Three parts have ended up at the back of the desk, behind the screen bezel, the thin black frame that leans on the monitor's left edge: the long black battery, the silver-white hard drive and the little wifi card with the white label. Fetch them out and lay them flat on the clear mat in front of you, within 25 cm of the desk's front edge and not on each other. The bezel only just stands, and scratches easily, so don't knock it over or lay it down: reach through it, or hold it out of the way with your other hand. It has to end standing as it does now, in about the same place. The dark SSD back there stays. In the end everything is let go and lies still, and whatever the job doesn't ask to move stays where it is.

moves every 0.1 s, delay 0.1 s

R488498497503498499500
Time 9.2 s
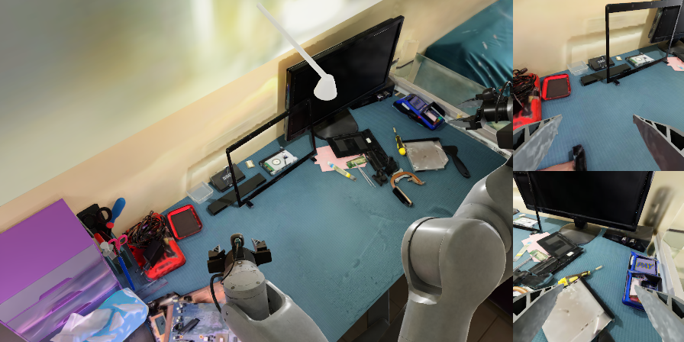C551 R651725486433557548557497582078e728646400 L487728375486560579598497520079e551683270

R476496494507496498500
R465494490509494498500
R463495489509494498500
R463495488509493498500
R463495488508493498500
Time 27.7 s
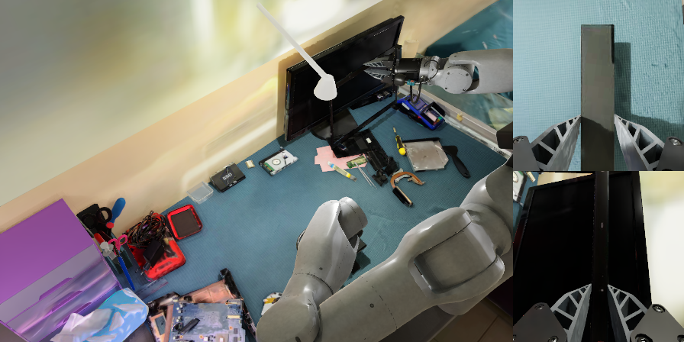C551 R580695506412522541485403519016e697648442 L553755374513598515558505419036e515668298

L513512486
L516513484
L512509487
L511507490
L507507493
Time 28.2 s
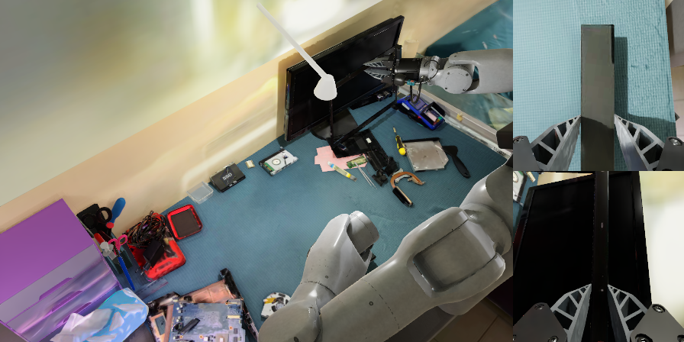C551 R580695506412522541485403519016e697648442 L558760368512598516559505419036e515668296

L505507496
L504507498
L503506498
L503506498
L503506499
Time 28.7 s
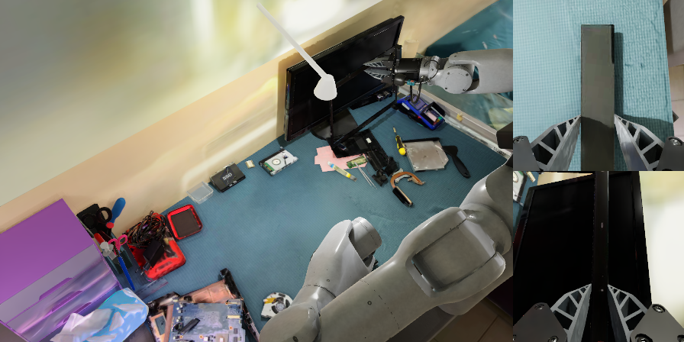C551 R580695506412522541485403519016e697648442 L559763367512598515559505419036e516669296

L503506499
L502504499
L502501499500501499515
L502500499500501499515
L501500499500500500512e502503498
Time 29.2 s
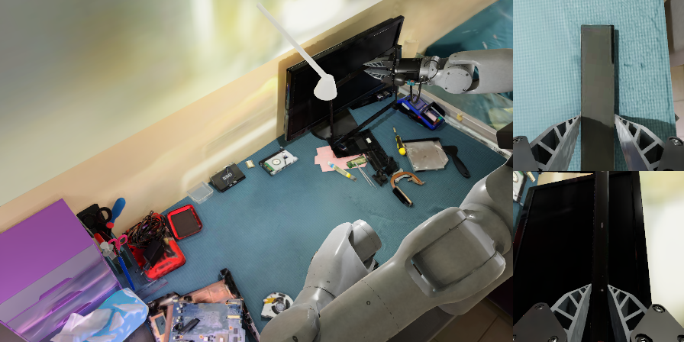C551 R580695506412522541485403519015e697648442 L560765367513598515558505419047e516670296

Le502503498
hold
hold
hold
hold
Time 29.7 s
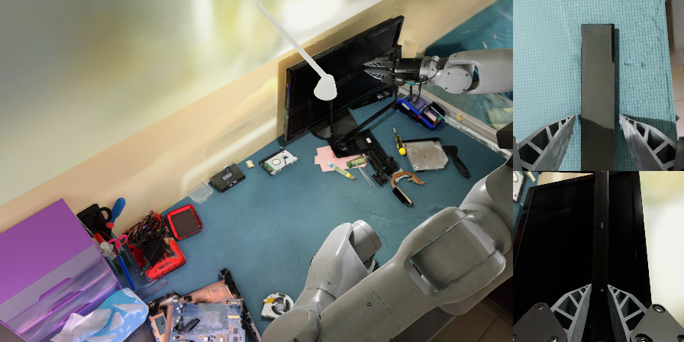C551 R580695506412522541485403519015e697648442 L560765367513598515558505419049e516670295

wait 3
L499487500
L499473500
L490473514502495500500
L484479526503490498500
L483486524503491499500
L482493527504489499494
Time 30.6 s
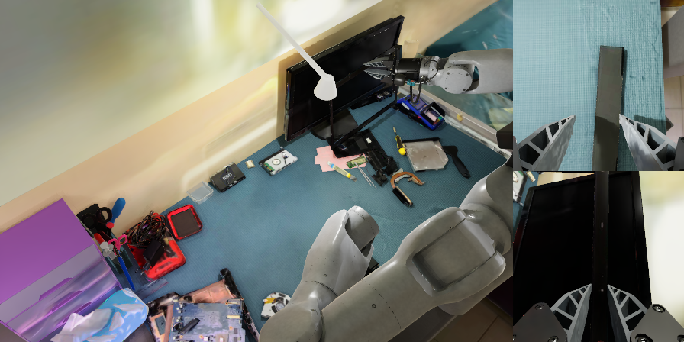C551 R580695506412522541485403519016e697648442 L557754373515597518566504425049e516668295

L482498532505487498494
L483499529504488498500
L484499528503488497495
L482499532504487497495
L483499529504488498500
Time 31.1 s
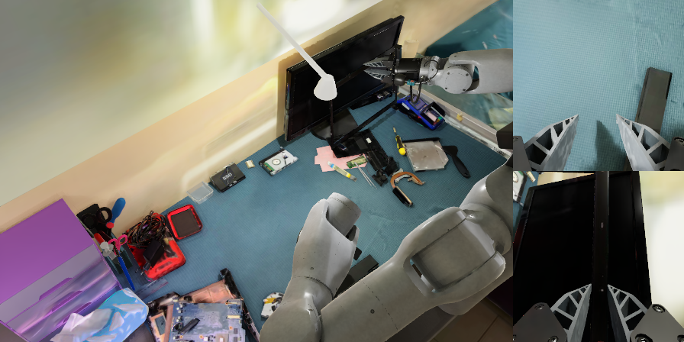C551 R580695506412522541485403519016e697648442 L550754388515595528581504442040e516674298

L484498529504488498495
L483499531504487497500
L484499528504488497500
L484499528504488497500
L483499531504486497500e495504518
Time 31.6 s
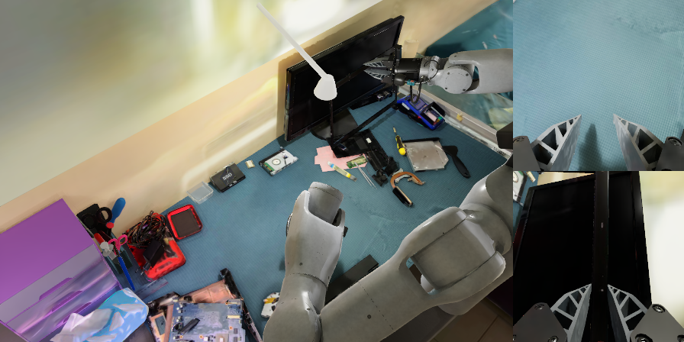C551 R580695506412522541485403519016e697648442 L542753402513592537592503461035e518682303

L484499528503488498500e495502517
L483499528503489499492
L482499531504487497492
L485498528503489497500
L484498529503488497495e500508517
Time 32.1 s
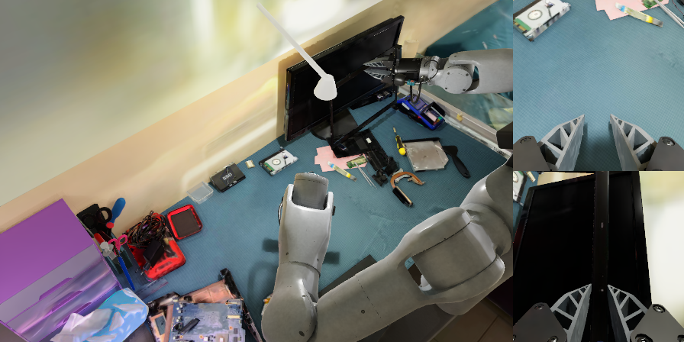C551 R580695506412522541485403519016e697648442 L535752416509589545598499482028e518687311

L482498531504487497495
L485499527504489498500
L485498529504488498500
L484498532504486496500e503509521
L486499527503488496500e499503520
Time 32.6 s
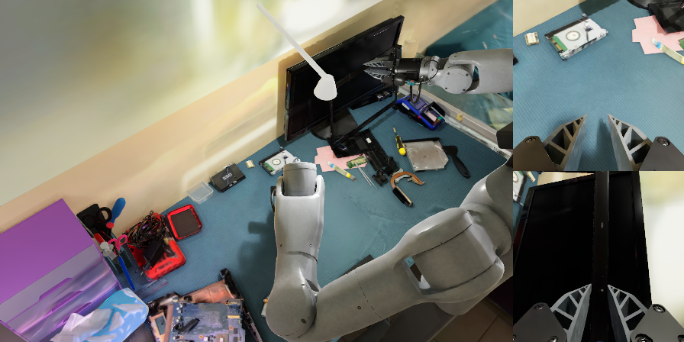C551 R580695506412522541485403519016e697648442 L527752431503585552600493505023e520694320

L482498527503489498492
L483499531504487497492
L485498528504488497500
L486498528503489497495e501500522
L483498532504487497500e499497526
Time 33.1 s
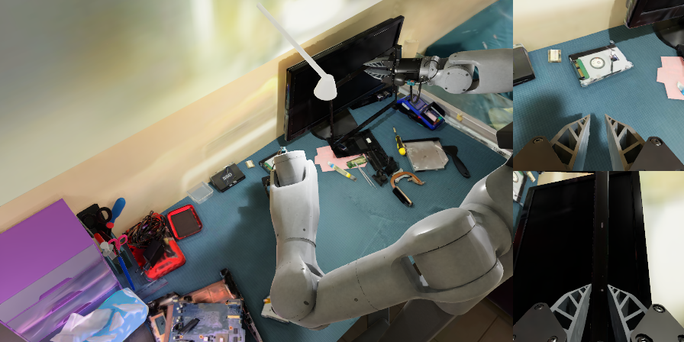C551 R580695506412522541485403519016e697648442 L520751445496582557596487525014e523697331

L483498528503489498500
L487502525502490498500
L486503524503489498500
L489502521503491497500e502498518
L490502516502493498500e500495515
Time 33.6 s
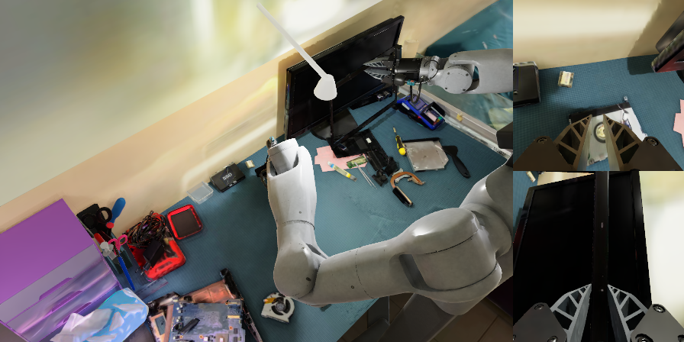C551 R580695506412522541485403519016e697648442 L513752458489579560589480542012e525698341

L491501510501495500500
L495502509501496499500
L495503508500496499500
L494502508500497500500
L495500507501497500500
